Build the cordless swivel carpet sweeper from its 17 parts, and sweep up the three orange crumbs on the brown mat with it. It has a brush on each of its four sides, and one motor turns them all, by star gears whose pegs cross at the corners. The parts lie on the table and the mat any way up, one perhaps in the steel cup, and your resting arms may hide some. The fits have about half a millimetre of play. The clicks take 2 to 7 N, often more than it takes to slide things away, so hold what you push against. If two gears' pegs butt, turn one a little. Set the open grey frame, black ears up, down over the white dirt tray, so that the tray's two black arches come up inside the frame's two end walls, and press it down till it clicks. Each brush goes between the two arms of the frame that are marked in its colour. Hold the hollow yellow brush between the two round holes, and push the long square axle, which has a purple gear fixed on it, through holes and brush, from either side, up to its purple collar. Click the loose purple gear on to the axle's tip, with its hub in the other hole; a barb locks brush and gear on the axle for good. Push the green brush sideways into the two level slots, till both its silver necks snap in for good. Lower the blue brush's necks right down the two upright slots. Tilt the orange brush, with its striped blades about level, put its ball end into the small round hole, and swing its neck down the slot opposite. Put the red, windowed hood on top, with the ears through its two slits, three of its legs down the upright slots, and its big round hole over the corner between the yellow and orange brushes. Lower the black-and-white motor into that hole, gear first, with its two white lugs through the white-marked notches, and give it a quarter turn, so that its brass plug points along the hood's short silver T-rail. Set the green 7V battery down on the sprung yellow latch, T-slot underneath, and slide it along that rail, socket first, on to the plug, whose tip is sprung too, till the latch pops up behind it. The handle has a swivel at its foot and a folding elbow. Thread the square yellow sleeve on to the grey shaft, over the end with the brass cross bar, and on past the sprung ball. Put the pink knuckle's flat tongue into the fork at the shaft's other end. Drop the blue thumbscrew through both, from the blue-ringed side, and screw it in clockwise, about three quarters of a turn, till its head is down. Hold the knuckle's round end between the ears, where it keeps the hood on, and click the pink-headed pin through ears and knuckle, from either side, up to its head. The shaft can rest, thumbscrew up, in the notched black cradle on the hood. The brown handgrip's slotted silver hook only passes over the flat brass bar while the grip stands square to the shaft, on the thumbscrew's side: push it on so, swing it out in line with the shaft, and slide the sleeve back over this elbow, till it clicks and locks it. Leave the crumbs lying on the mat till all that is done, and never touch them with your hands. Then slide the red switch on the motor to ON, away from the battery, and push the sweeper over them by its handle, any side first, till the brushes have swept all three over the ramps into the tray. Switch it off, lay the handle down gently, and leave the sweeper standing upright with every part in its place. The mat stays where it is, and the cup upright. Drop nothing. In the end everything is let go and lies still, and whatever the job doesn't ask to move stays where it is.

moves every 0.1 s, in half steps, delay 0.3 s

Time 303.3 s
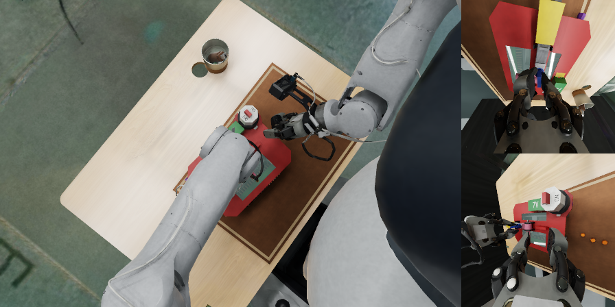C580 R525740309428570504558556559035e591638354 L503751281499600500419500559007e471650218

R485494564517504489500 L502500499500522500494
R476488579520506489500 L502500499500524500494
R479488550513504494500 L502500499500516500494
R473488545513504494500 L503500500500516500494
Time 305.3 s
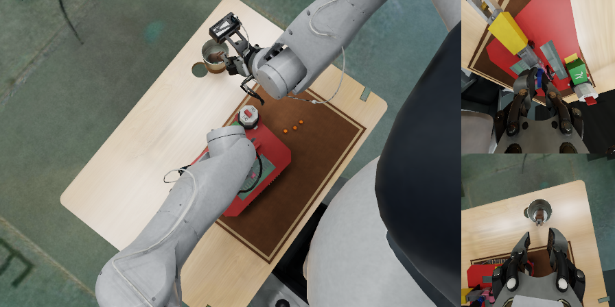C580 R502739355454575548576505565035e571631350 L502752280499600501478499598007e470643224

R497516503
R497514503503500500500 L502500499500506500494e500484513
R497514503 L502500499500506500494e501482514
R499508498 L502500499500520500494
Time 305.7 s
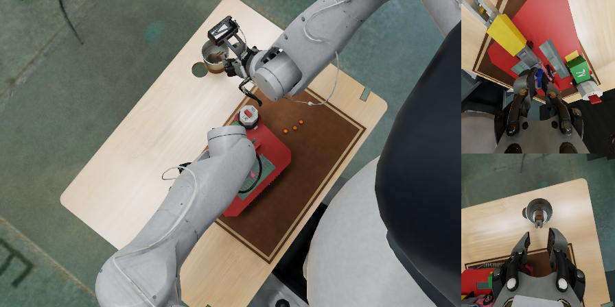C580 R501743356455575548576503565035e569634349 L502752280500600500484499599007e470642224

L502500499500534500494
L502500499500538500494
L502500499500538500494e507468528
L502500499500538500494e509462534
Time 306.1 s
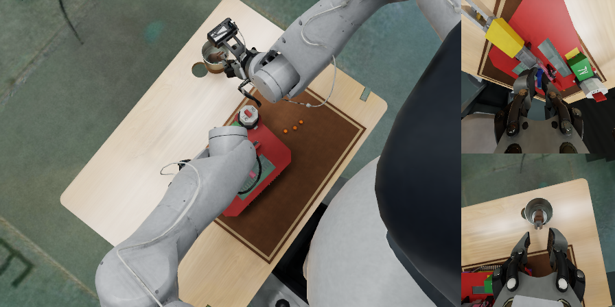C580 R501745357455574549576502565035e568635348 L502752280500600501495499600007e470639227

L502500499500540503494
L502500499500540500494
L502500499500538500494
L502500499500538500494e519466533
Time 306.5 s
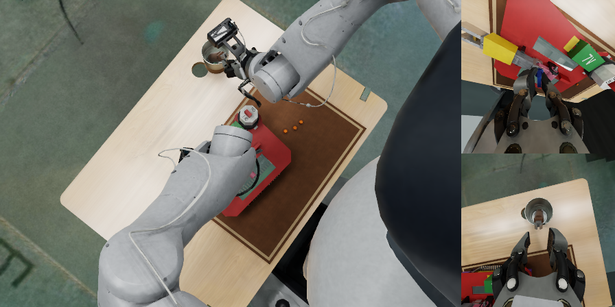C580 R501745357455574549576502565035e568635348 L501752280500600501523499597007e471634232

L502500499500538500494e522464536
L500500497498540501494
L500500497498540501494
L500500497500538500494
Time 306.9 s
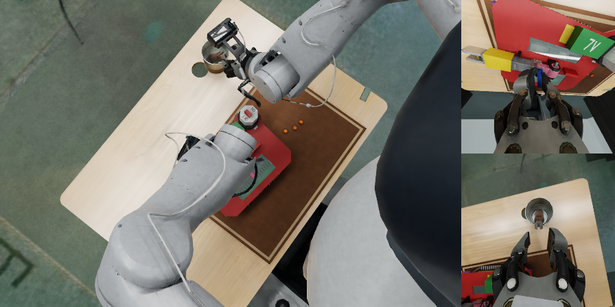C580 R500745356455574549576503565035e568635348 L501752280501600502549498587007e474629236

L500500497500538500494
L500500497498538501494
L500500497498538501494
L500500497500538500494e503498503
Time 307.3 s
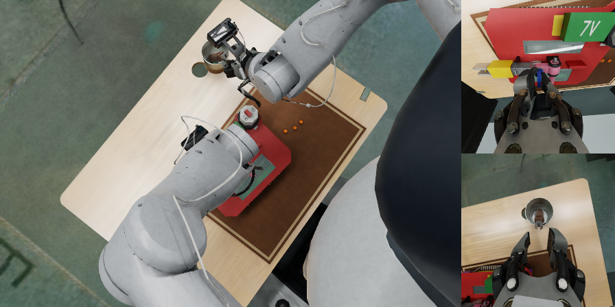C580 R500745356455574549576503565035e568635348 L500752280501600502572498569007e478624241

L500500497500538500494e499502498
L503502497500536500494
L503502497500538500494
L502500499500538500494
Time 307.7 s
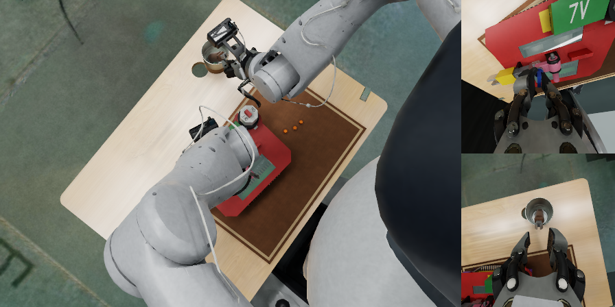C580 R500745356455574549576503565035e568635348 L499752280501600501587499549007e480622244

L500500497500538500494e501500502
L500500497498538501494e497504497
L503502497500536500494
L502502499500536500494
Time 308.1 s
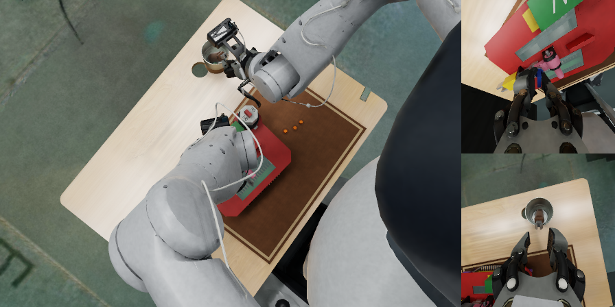C580 R500745356455574549576503565035e568635348 L499752281501600502598498519007e482621245

L500500497500538500494
L499500498500538500494e497504497
L499500498500538500494e492508493
L503502497500536500494
